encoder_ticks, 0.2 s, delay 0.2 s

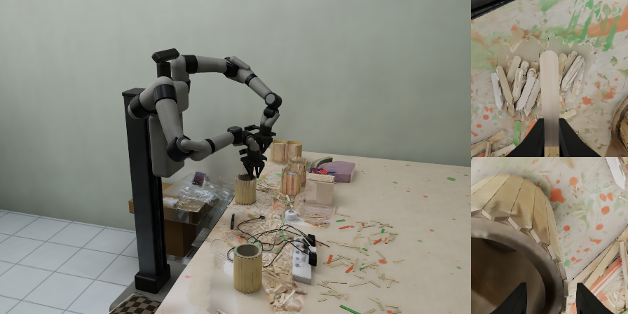R joints -34 26 -61 -115 -52 23 -91, 386 43 116, 2 5 -100, 71 70 5, 30. L joints -81 45 -88 -82 -61 -69 -26, 370 219 176, -13 5 -99, 31 95 1, 8. Camera 909 -1657 857, -32 88 -34, 94 34 0
1666,2346,1356,739,1453,2308,1012,30,1132,2555,1050,1116,1358,1263,1758,8

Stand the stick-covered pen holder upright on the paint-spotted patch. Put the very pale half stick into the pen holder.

1575,2361,1321,732,1535,2347,1032,30,1130,2562,1044,1108,1362,1272,1753,2
